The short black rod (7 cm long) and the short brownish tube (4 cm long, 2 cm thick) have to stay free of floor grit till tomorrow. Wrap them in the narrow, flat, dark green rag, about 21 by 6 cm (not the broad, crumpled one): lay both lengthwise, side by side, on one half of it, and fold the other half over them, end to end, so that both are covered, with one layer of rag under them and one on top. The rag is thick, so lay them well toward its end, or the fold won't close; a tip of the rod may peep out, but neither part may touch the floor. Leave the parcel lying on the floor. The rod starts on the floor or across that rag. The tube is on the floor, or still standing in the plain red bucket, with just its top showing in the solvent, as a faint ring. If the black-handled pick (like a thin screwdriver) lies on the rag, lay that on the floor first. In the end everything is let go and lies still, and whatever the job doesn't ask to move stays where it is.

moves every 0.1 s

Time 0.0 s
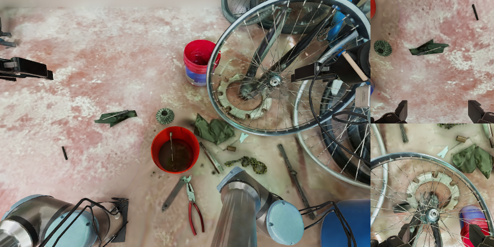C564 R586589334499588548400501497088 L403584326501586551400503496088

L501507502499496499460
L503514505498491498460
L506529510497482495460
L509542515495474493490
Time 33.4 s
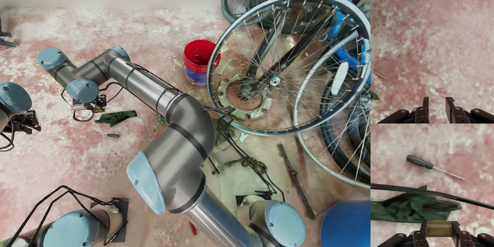C564 R397671350499600500402499478039 L352651316500600499410500457028

R497533496501499499490
R498533496
R498531497
R499527497
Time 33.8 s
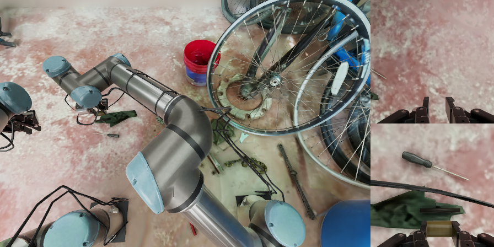C564 R396679350500600501403500477039 L352651316500600499410500457028

R499524498
R500518498
R500513498
R500509499
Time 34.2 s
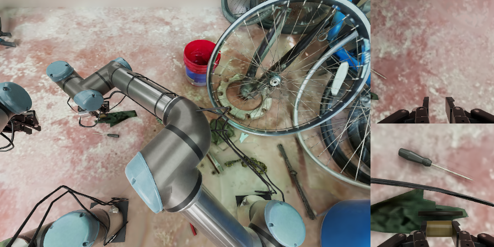C564 R396683349500600501403500477039 L352651316500600499410500457028

R500506499
R500504499
R500503499
R500502499
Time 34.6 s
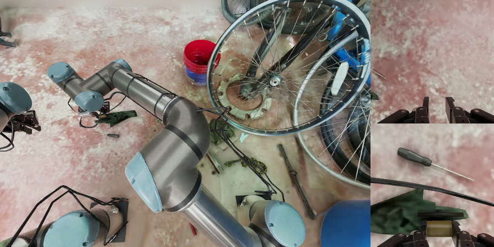C564 R396684349500600501403500477039 L352651316500600499410500457028

hold
hold
hold
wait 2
R500499500500500500514
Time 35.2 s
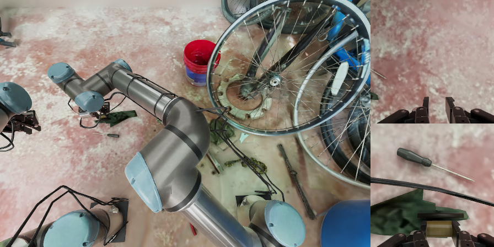C564 R396684349500600501403500477039 L352651316500600499410500457028

R500499500500500500511
R500499500500500500511
R500499500500500500511
R500499500500500500509
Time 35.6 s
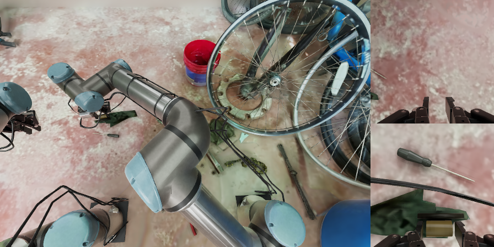C564 R396684349500600500403500477051 L352651316500600499410500457028

hold
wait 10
R500491500
R500483500
R502465500
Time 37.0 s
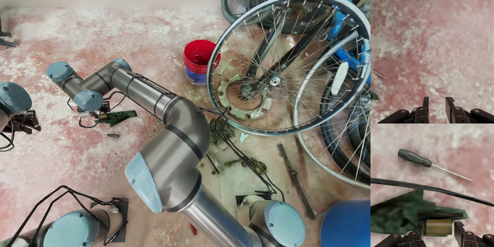C564 R396682349500600501403500477049 L352651316500600499410500457028

R504449500
R526442499500502500500
R546439498
R570446496500503500500
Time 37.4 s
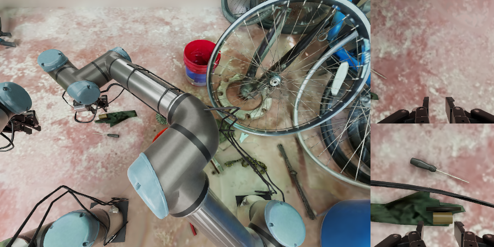C564 R401669349500600501402500478049 L352651316500600499410500457028

R587456494499504500500
R597463494499504500500 L508502504
R603468493499505500500 L515504508500500501500
R605471492499505500500 L531508516499500503500
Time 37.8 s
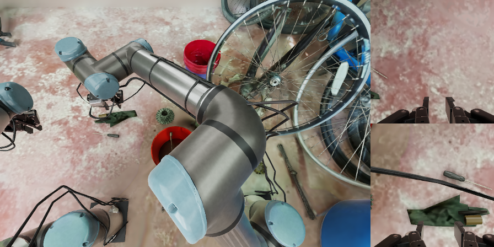C564 R423659348500600500402500481049 L353651317500600500410500457028

R607472492500505500500 L545512521498501504500
R607473492500504500500 L563516529497501505500
R608474492500504500500 L576520535497500506500
R608476492500504500500 L586522540497500507500
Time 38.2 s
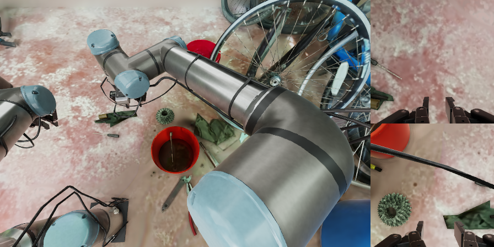C564 R445652347500600500401500485049 L364654323497600498409496458028

R608478492500504500500 L592524542497500508500
R609480492500505500500 L595526544497500508500
R609482492500505500500 L596526544496500508500
R609485491499505500500 L597526544496500508500
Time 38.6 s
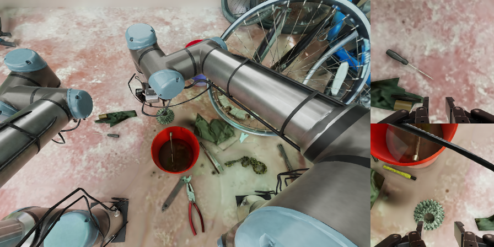C564 R474646345500600501401500489049 L389660334490599495410488458028

R609488491499505500500 L597526545496500508500
R609490491499504500500 L598525545497500508500
R609492491499504500500 L598526545497500508500
R600494491500504500500 L596527544497500508500
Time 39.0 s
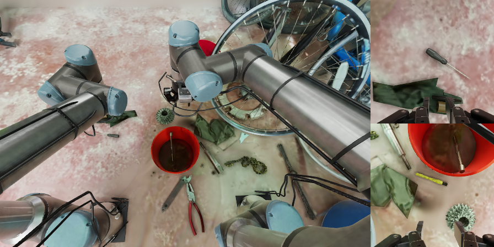C564 R501643343500600500400500492049 L412666346483598492411481458028

R591496492500504500500 L594529543497500508500
R572497493500503500500 L576537535497500506500
R556498494 L559546527498500505500
R537500496 L538546517498500503500
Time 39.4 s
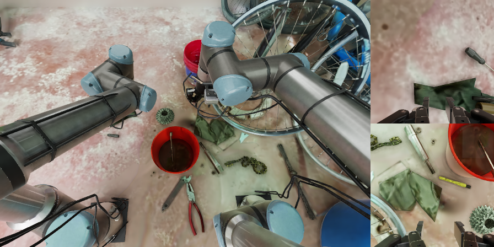C564 R519641342500600501400500495049 L431674355478597490412476459028

R522501497 L522543510
R512501498 L511536505
R506502499 L505529502
R503502499 L502521500
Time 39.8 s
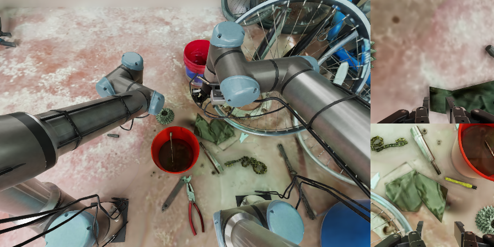C564 R523641341500600501400500495049 L436683357477597489412475459028

R502502499 L501514499
R501501499 L500508499
L500505498
L500503498
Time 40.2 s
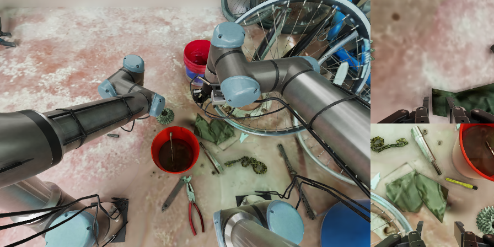C564 R524641341500600500400500495049 L436686357477597489412474459028

L500502498
hold
hold
hold
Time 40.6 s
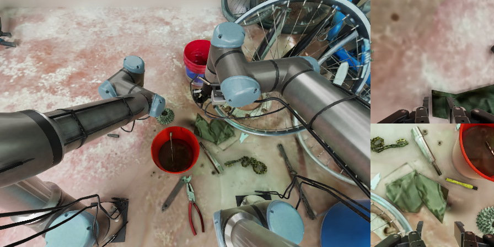C564 R524641341500600500400500495049 L436686356477597489412474459028

hold
hold
hold
L500499501500500500472
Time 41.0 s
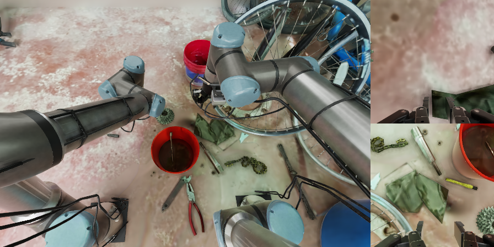C564 R524641341500600500400500495049 L436686356477597489412474459028

L500499501500500500472
L500499501500500500472
hold
L500499501500500500484
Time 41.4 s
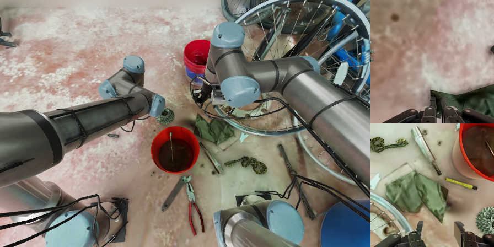C564 R524641341500600500400500495049 L436686356477597488412474459009

L500500501500500500491
L500500500500500500491
L500500500500500500491
hold
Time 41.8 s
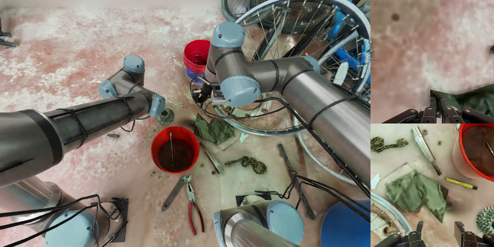C564 R524641341500600500400500495049 L436686357477597489412474459009

hold
hold
hold
hold
hold
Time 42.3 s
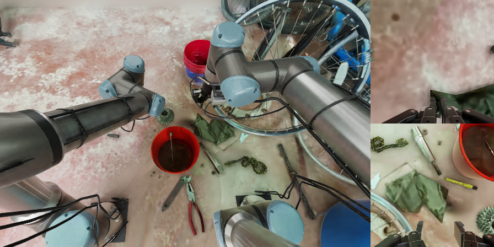C564 R524641341500600500400500495049 L436686357477597489412474459009

hold
hold
hold
hold
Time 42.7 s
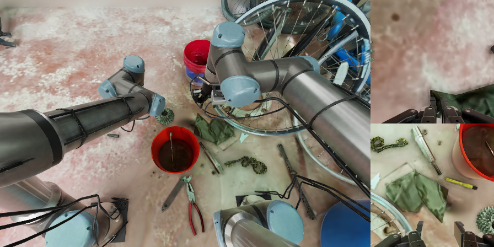C564 R524641341500600500400500495049 L436686357477597489412474459009

hold
L497492499499501496491
L495484499498501491491
L488470498497502485491
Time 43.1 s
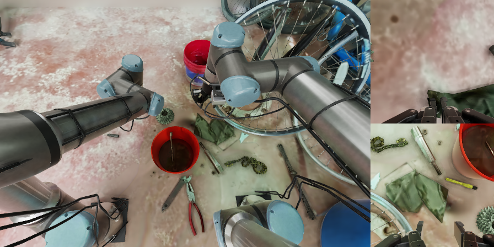C564 R524641341500600500400500495049 L435685356478597488412475460009

L482458497497503481491
L474451496497505478491
L467448494497506476491
L458452492498508475491
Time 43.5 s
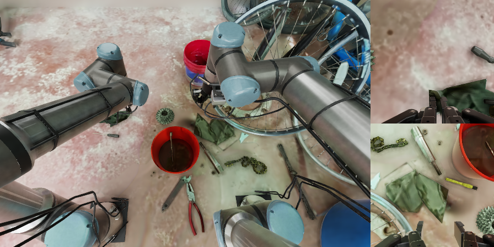C564 R524641341500600500400500495049 L430675355496599485407491464009

L451457490499509475491
L445466489501510475491
L441473488502511476491
L438485487504511476491
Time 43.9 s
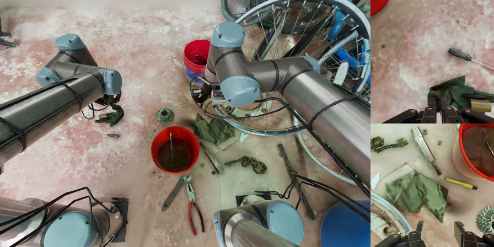C564 R524641341500600500400500495049 L417666352515597483405510471009

L437494487506511477491
L439506487508511478491
L442515488509510479491
L448523488509509481491
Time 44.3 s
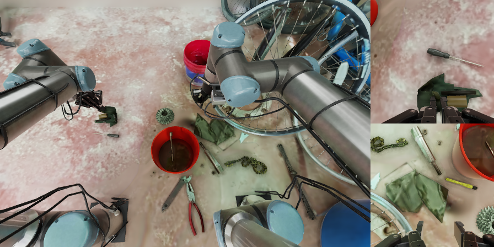C564 R524641341500600500400500495049 L402667349532594487406529481009

L454527490510508482491
L462528491510507484491
L468528493511506486491
L474524494511505488491
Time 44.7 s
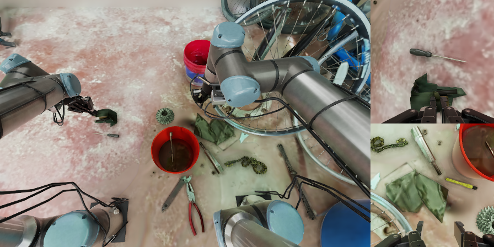C564 R524641341500600500400500495049 L392673347544589492410543490009

L479521495511504490491
L485515497509503493491
L491509498506502496491
L495505499503501498491
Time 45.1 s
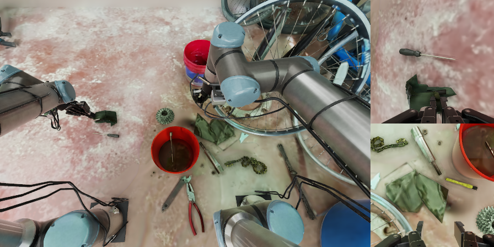C564 R524641341500600500400500495049 L389677346550587497413550496009

L497503499
L498502500
hold
hold
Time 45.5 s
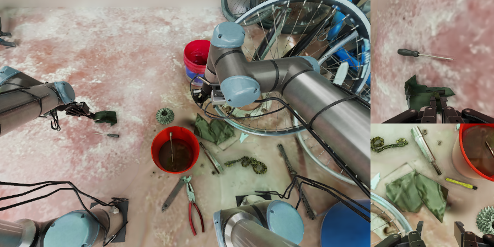C564 R524641341500600500400500495049 L388678346550586498414550496009

hold
hold
hold
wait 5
L501499499500500500514
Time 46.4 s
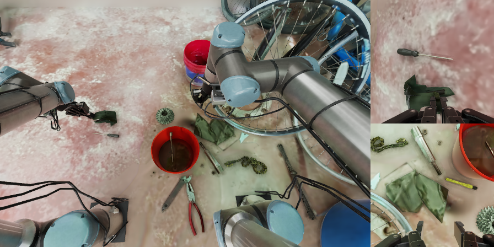C564 R524641341500600500400500495049 L388678346550587498413550496009

L501499499500500500506
L501499499500500500506
L500499500501500500506
L500500500
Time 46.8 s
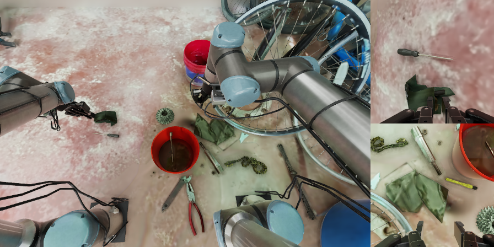C564 R524641341500600500400500495049 L388678346550587498413550496017

hold
hold
hold
hold
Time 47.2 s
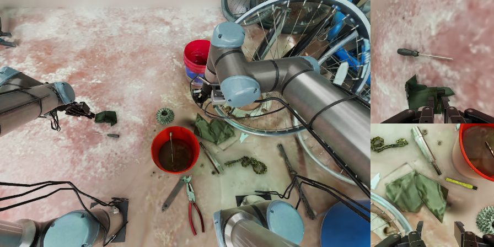C564 R524641341500600500400500495049 L388678346550587498413550497015

hold
hold
hold
hold
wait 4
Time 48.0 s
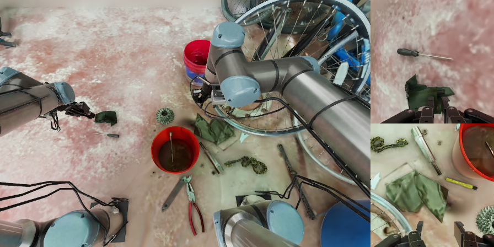C564 R524641341500600500400500495049 L388678346550587498413550497015

L498493500499500500540
L495487500499500500540
L495475506500500506540
L496464512500500511540
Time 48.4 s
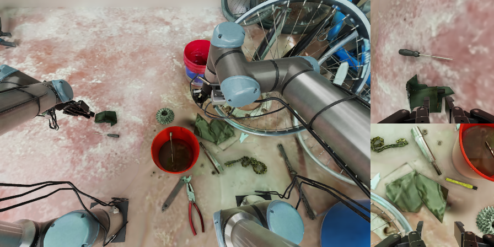C564 R524641341500600500400500495049 L387675346549587498413549496034

L506461524501501524528
L516461535502501534513
L522466539502501538500
L524470540503501539500
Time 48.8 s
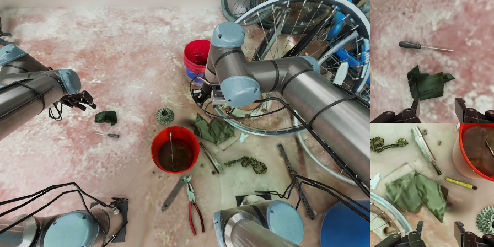C564 R524641341500600500400500495049 L389668352531595497405531497055

L521475534503501533500
L518480528503500526500
L512486519502500517500
L508491512502500510500
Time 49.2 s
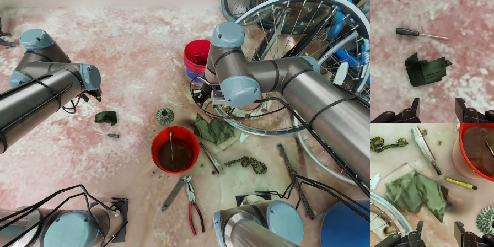C564 R524641341500600500400500495049 L394662360504600499400504498055

L504495506501500505500
L502497503
L501498502
L501498501
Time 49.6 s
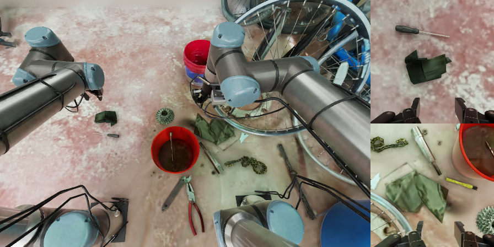C564 R524641341500600500400500495049 L395661361501600499400501498055

hold
hold
hold
hold
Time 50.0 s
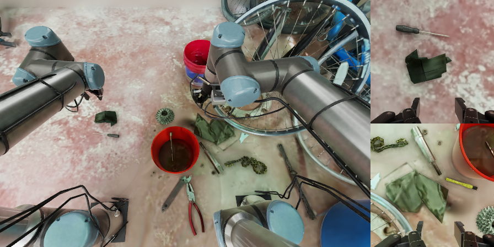C564 R524641341500600500400500495049 L395661361500600500400500498055

hold
hold
hold
hold
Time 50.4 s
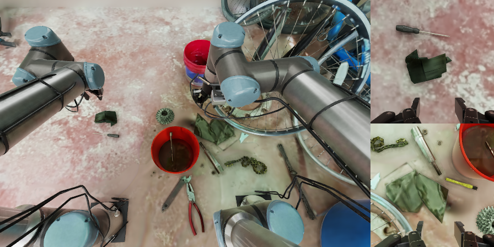C564 R524641341500600500400500495049 L395661361500600500400500498055

hold
hold
hold
hold
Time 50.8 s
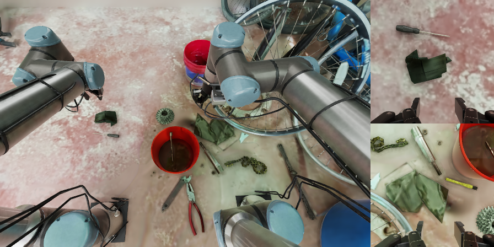C564 R524641341500600500400500495049 L395661361501600500400501498055

hold
hold
hold
hold
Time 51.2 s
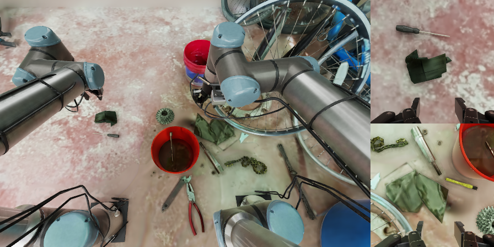C564 R524641341500600500400500495049 L395661361501600500400501498055

done
